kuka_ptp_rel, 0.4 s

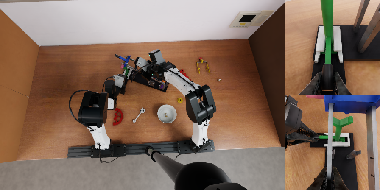R joints 25 121 90 -21 -28 -31, 448 53 130, 29 66 -70, 91 -41 0, 5. L joints -5 118 37 48 16 10, 437 165 27, 79 -34 -51, -40 -92 -1, 13. Camera 29 56 949, 31 -2 -95, -5 -100 0

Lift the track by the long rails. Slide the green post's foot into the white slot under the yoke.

R: GRIP(0.0)
L: PTP_REL {A1 -0.57, A2 0.94, A3 2.07, A4 -1.05, A5 -0.47, A6 -0.31}
L: GRIP(0.0)
